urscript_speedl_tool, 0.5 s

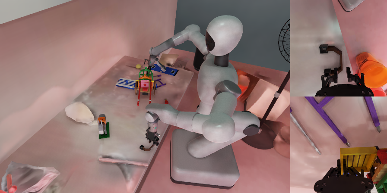R 11 946 1341, -26 97 3, -6 2 -100, 5. L 42 953 648, 0 100 0, 77 0 -64, 22. Camera 1016, 0 66 75, 100 0 0

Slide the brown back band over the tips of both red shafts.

speedl(in_tool([0.000, 0.000, 0.000, 0.00, 0.00, 0.00]), a=5) # right
rq_move(255) # right
speedl(in_tool([0.001, 0.000, 0.057, 0.01, 0.00, 0.00]), a=5) # left
rq_move(178) # left
